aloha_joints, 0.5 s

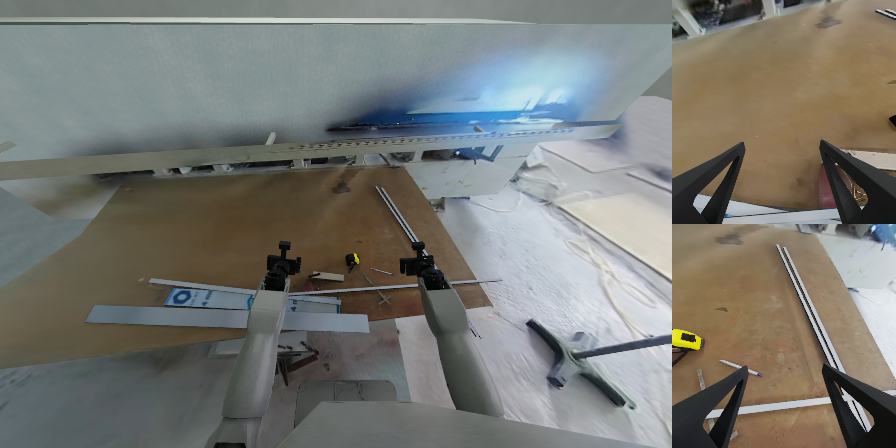R joints 6 -8 0 98 -1 -41 0, 588 -282 174, 77 -6 -64, 2 -99 12, 89. L joints -7 8 -1 -98 -1 39 0, 592 275 178, 79 7 -61, -3 -99 -15, 89. Torso joints -275. Base. Camera 159 59 912, 65 0 -76, 0 -100 0
[-0.116, 0.140, -0.014, -1.709, -0.014, 0.681, 0.000, 0.99, 0.113, -0.148, 0.002, 1.704, -0.018, -0.715, 0.004, 0.99, -0.275, 0.000, 0.000, 0.000]

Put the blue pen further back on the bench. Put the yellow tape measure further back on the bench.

[-0.116, 0.140, -0.014, -1.709, -0.014, 0.681, 0.000, 0.99, 0.113, -0.148, 0.002, 1.704, -0.018, -0.715, 0.004, 0.99, -0.275, 0.025, 0.000, 0.000]
